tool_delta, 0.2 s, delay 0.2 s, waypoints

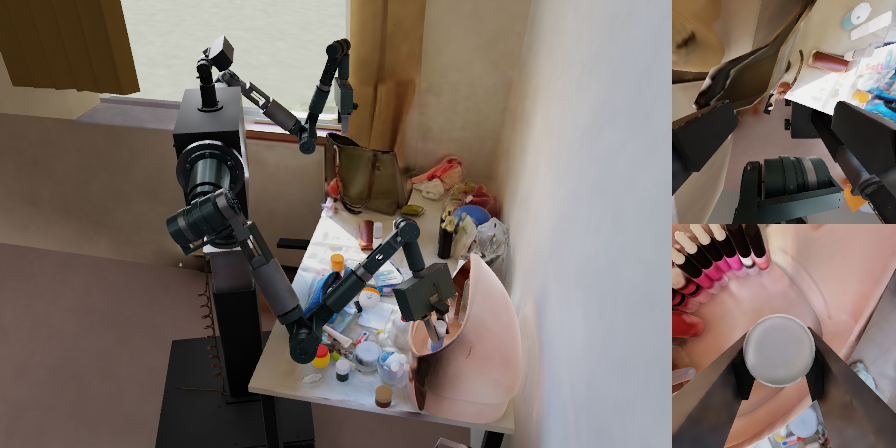R 254 948 912, 33 87 -38, -77 1 -64, 30. L 26 784 1794, 0 100 -2, 15 -2 -99, 80. Camera 1162, 0 56 83, 100 0 0

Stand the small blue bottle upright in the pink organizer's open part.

R487500544498500503496 L500501500500500500500
